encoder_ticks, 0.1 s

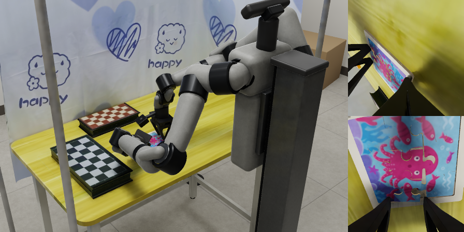R joints -48 -5 -76 -70 13 71 -35, 404 81 18, 0 0 -100, 98 -17 0, 39. L joints 18 51 6 -115 -85 -58 -5, 371 185 13, 36 -67 -66, -9 67 -73, 0. Camera -818 1024 969, 67 -55 -49, -64 -77 0
1499,1996,1181,1253,2199,2861,1647,39,2257,2623,2113,745,1082,1391,1990,0

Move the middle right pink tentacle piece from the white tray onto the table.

1506,1991,1182,1261,2196,2857,1650,40,2268,2625,2102,754,1071,1391,1978,0
